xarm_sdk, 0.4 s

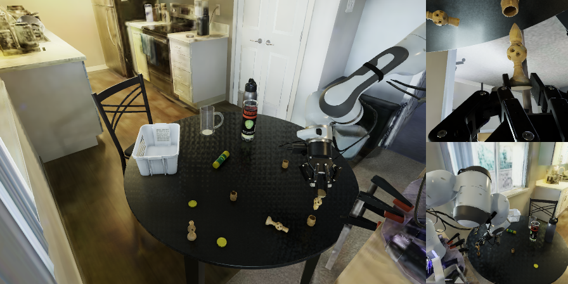R 316 38 147, -53 51 -68, -70 -71 1, 30. Camera 90 678 722, 65 -52 -55, -63 -78 1
arm.set_servo_cartesian([316.2, 37.9, 147.3, 179.2, 46.9, -45.1])
arm.set_gripper_position(289)

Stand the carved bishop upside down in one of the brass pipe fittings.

arm.set_servo_cartesian([314.9, 47.9, 132.9, 179.8, 48.8, -44.6])
arm.set_gripper_position(3)
